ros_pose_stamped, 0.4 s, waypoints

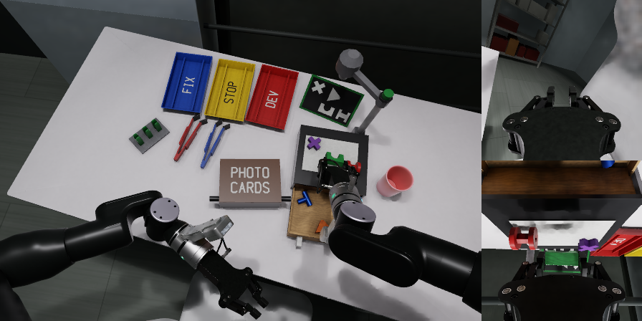R 479 -163 117, 73 5 -68, -6 100 0, 41. L 131 -48 167, -44 -90 -1, -80 39 46, 20. Camera 151 -11 855, 36 9 -93, 24 -97 0
right_pose: {position: {x: 0.4791, y: -0.1631, z: 0.1166}, orientation: {x: -0.029, y: 0.916, z: 0.012, w: 0.399}}
right_gripper: {position: 0.0413}
left_pose: {position: {x: 0.1311, y: -0.0484, z: 0.1673}, orientation: {x: 0.509, y: -0.496, z: 0.218, w: 0.668}}
left_gripper: {position: 0.0196}

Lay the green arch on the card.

right_pose: {position: {x: 0.4825, y: -0.1601, z: 0.1097}, orientation: {x: -0.030, y: 0.907, z: 0.013, w: 0.421}}
right_gripper: {position: 0.0000}
left_pose: {position: {x: 0.1312, y: -0.0484, z: 0.1673}, orientation: {x: 0.510, y: -0.496, z: 0.218, w: 0.668}}
left_gripper: {position: 0.0198}
